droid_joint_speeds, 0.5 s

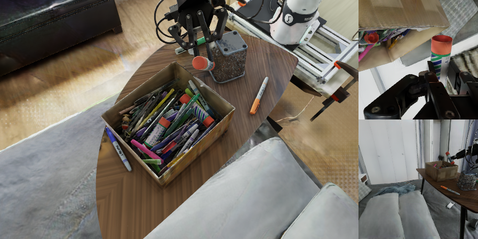R joints -27 -7 10 -133 81 114 -95, 574 46 179, 48 79 -39, -68 61 40, 24. Camera 848 274 581, -30 -34 -89, -74 67 -1

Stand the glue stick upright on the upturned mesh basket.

[-0.17, 0.21, -0.38, -0.29, 0.01, -0.97, -1.12, 1.00]
